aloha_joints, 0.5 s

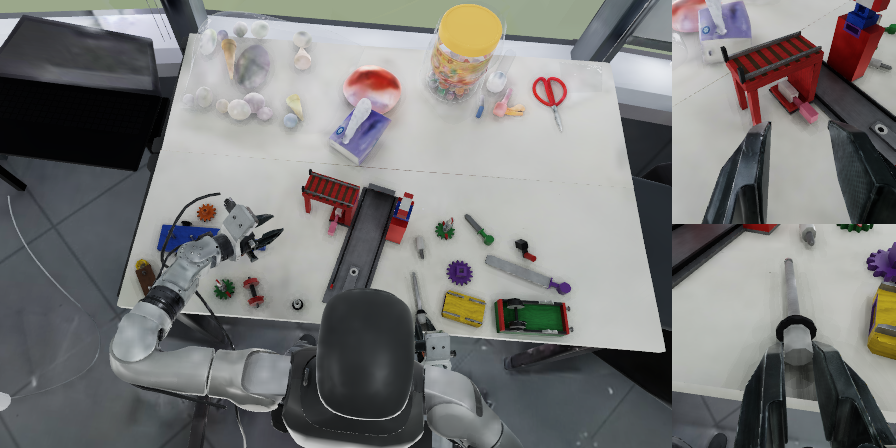R joints 32 -52 38 -26 21 -23 -31, 160 -149 15, 92 17 -35, 18 -98 0, 14. L joints 3 99 -8 -14 -81 -6 -30, 297 178 159, 62 -69 -38, -74 -67 1, 31. Camera -41 37 993, 39 2 -92, 9 -100 2
[0.059, 1.722, -0.147, -0.237, -1.405, -0.101, -0.531, 0.36, 0.554, -0.905, 0.663, -0.462, 0.367, -0.396, -0.543, 0.17]

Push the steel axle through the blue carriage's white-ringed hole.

[0.059, 1.722, -0.147, -0.237, -1.405, -0.101, -0.531, 0.37, 0.647, -1.035, 0.608, -0.714, 0.394, -0.302, -0.631, 0.02]
